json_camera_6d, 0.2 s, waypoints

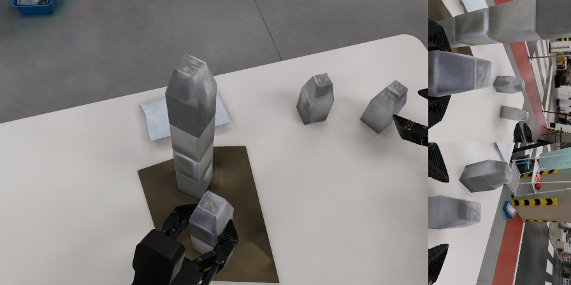R 374 -78 805, -61 -37 70, 74 -58 33, 85. L 1 118 647, 44 -47 76, 88 42 -24, 48. Camera 745, 0 -50 -87
{"right": {"position": [0.374, -0.078, 0.805], "rotation": [-0.285, -0.723, -0.629, 0.740, -0.583, 0.335], "gripper": 0.085}, "left": {"position": [0.001, 0.118, 0.647], "rotation": [0.209, -0.773, -0.599, 0.875, 0.421, -0.238], "gripper": 0.048}}

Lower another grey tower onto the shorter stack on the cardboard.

{"right": {"position": [0.361, -0.077, 0.836], "rotation": [-0.282, -0.716, -0.638, 0.737, -0.588, 0.334], "gripper": 0.085}, "left": {"position": [0.001, 0.118, 0.647], "rotation": [0.207, -0.773, -0.599, 0.879, 0.416, -0.233], "gripper": 0.038}}
